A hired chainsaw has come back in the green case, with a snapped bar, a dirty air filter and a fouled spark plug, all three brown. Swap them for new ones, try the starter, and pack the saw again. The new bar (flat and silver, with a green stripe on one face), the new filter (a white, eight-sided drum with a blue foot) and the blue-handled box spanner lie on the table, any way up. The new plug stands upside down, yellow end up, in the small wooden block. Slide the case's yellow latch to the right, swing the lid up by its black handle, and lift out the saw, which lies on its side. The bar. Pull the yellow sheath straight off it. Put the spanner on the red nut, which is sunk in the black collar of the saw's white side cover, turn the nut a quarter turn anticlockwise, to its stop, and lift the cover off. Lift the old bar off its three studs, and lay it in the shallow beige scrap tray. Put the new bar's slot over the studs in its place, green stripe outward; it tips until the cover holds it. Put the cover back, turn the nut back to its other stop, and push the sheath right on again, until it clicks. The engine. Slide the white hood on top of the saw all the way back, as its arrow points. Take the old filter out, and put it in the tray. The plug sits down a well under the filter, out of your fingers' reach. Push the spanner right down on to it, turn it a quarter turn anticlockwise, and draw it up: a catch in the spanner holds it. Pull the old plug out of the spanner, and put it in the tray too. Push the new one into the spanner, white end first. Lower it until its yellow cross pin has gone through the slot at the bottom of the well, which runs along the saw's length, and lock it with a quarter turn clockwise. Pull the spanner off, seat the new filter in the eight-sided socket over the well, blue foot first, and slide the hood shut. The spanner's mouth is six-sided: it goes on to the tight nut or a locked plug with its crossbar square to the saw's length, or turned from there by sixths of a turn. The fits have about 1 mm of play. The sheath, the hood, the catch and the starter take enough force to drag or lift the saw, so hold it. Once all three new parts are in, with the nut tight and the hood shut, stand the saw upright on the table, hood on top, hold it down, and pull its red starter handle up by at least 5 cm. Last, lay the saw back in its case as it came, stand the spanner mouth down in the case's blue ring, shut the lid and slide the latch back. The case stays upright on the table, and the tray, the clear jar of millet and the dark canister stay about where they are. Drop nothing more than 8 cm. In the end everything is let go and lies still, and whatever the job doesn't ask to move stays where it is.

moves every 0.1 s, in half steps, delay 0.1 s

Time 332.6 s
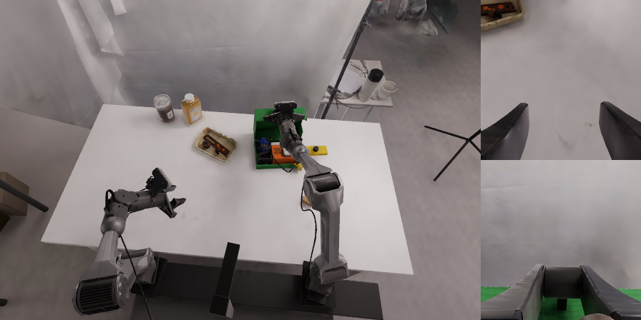C559 R541712447495525597600501505028 L444721351555571543562500421055

R499484412490500499490
R500488422492500500490
R502498422492500498490
R504504418494500500490
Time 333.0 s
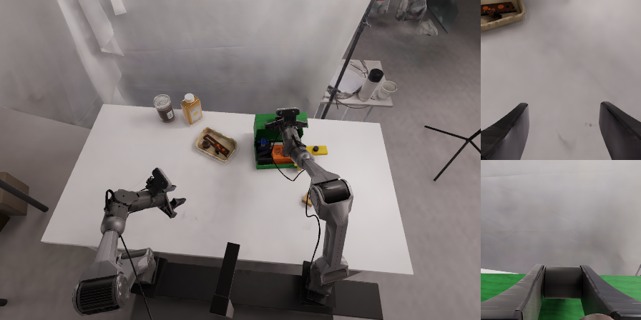C559 R542711434494532595600501506028 L444721351555571543562500421055

R504506426494500500490
R504514426494502500490
R502522422494500500490
R502522428496502500490
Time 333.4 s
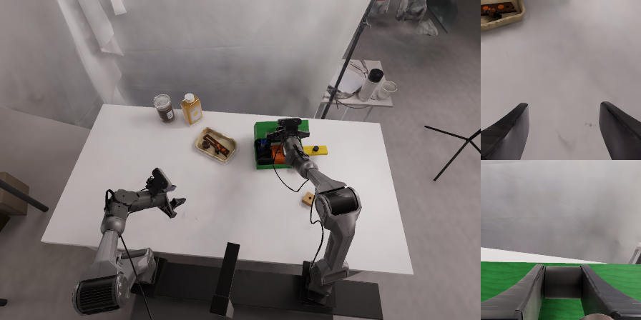C559 R542714422494537593600501506028 L444721351555571543562500421055

R504530430494502500490
R502536430494502500490
R502536436496502500490
R503542440496502500490
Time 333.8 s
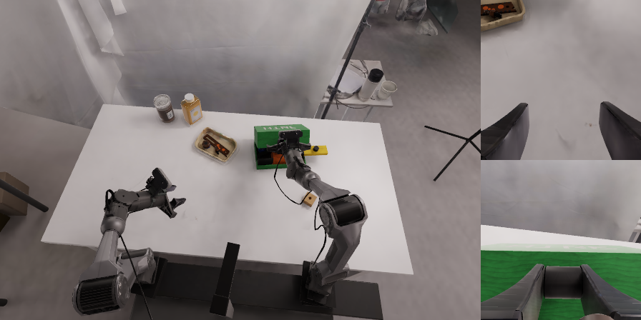C559 R543719412495541591600501506028 L444721351555571543562500421055

R503550440494500500490
R501548446
R501556450494500500490
R501566454494500500490
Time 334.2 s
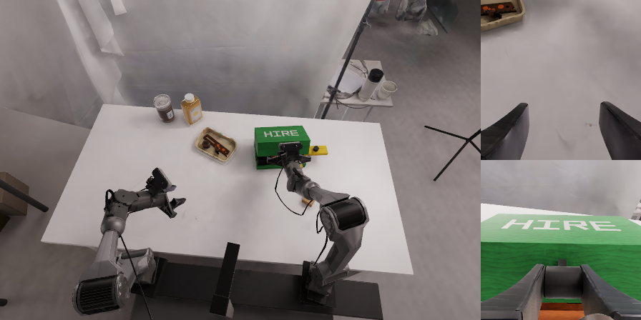C559 R543727403495545589600501506028 L444721351555571543562500421055

R500560462496502500490
R498556472496502500490
R499556482494502500490
R499552486
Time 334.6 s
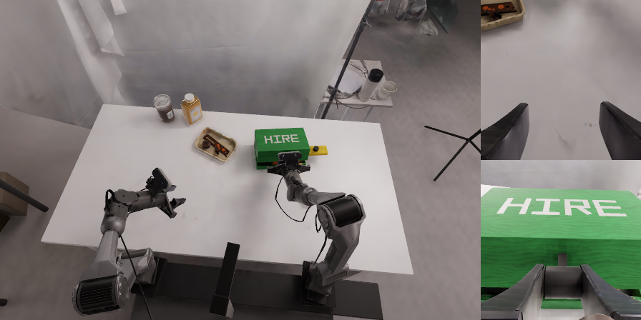C559 R544736397495547588600501505028 L444721351555571543562500421055

R499550486496500500490
R497544490
R498534492498500500490
R498516498
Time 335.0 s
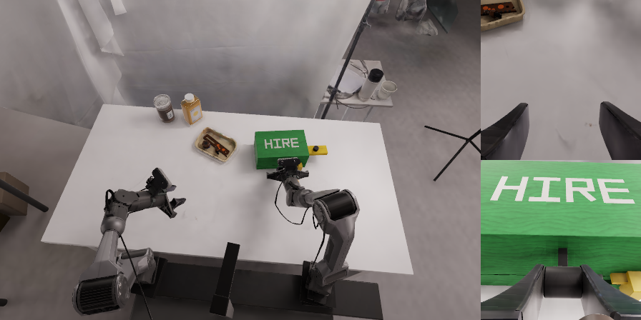C559 R544743395495551586600501505028 L444721351555571543562500421055

R496512500
R496512500
R496512500
R496512500
R498512500
R498512500500500500528
R498512500500500500528
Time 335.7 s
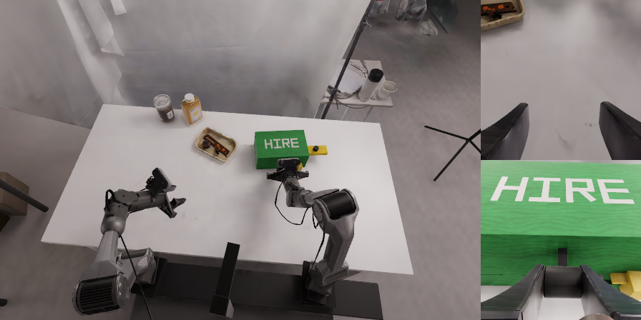C559 R544743395495550586600501505031 L444721351555571543562500421055

R496512498500500500522
hold
R498494502
R498496500
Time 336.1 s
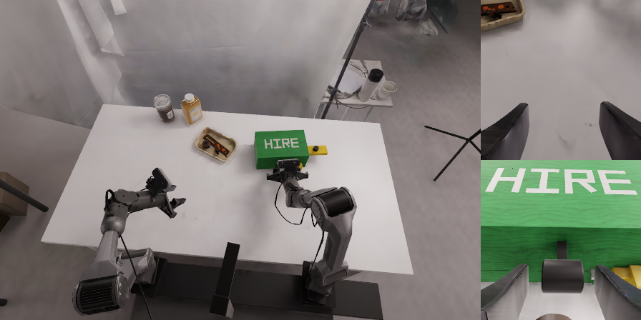C559 R544745395496551586600501504055 L444721351555571543562500421055

hold
R499488480
R502478460
R507466440
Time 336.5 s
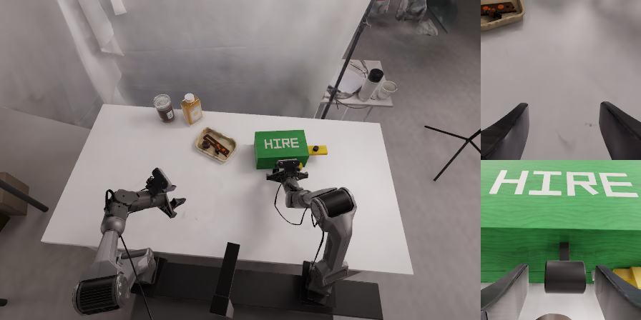C559 R543744394495550586600501505055 L444721351555571543562500421055

R512458429
R528460454496502502500
R541466482494502506500
R560490503492504504500
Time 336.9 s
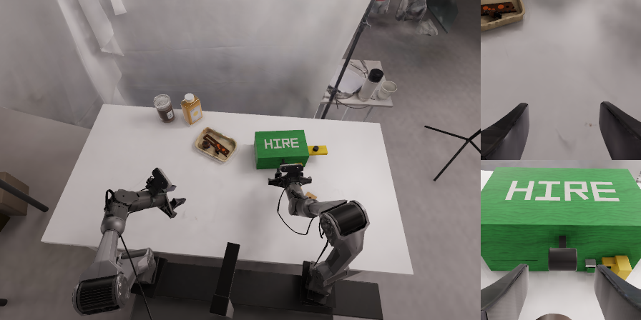C559 R545737386495549587600502505055 L444721351555571543562500421055

R575512510490506501500
R581524516490508497500
R557520511494506498500
R546532507494504498460
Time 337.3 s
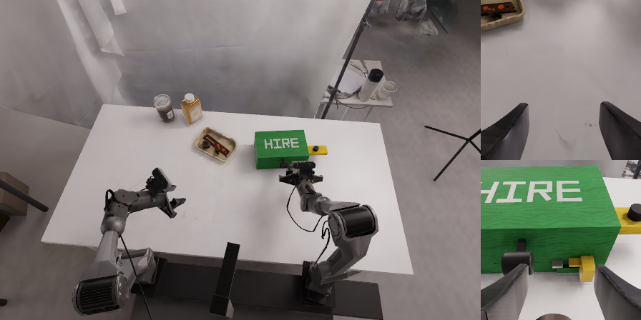C559 R556737388497552585600503501055 L444721351555571543562500421055

R542538504494504498460
R542540504494506498461
R538536502496506498480
R532530500498504498500
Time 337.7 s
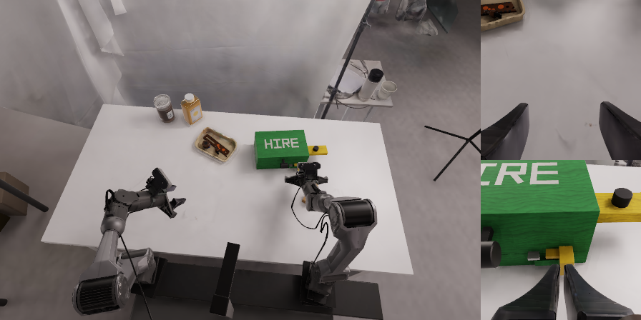C559 R562743389500555583600502499002 L444721351555571543562500421055

R526522501
R522518499498504498500
R518518495
R518520495
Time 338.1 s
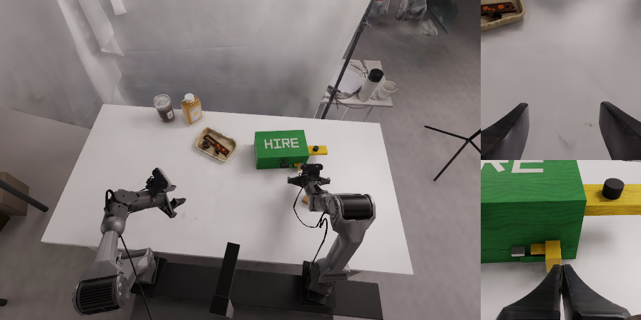C559 R565746389501555583600501498000 L444721351555571543562500421055

R520520495
R520520495496504498500
R518520493
R516516493
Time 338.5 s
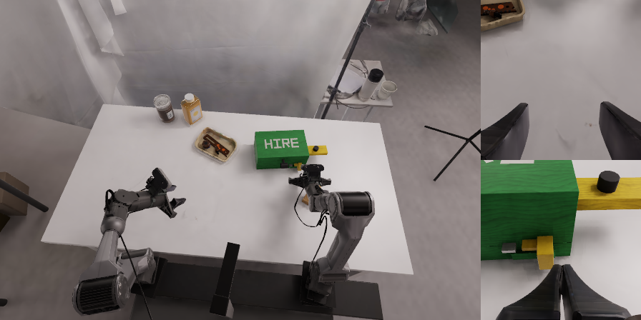C559 R567749389502556583600501497000 L444721351555571543562500421055

R512510493
R510506493
R508506494
R508506494
R508506494
R506506494
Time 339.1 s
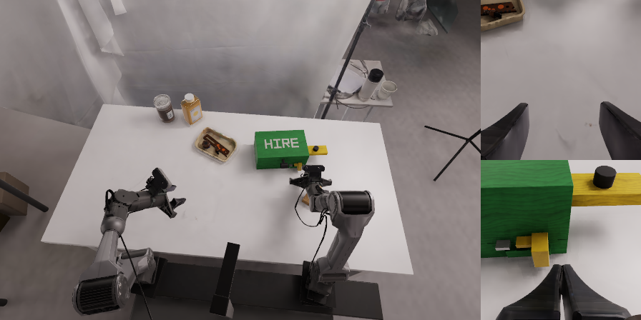C559 R569750389503556583600501496000 L444721351555571543562500421055

R504504496
R502504498
hold
hold
hold
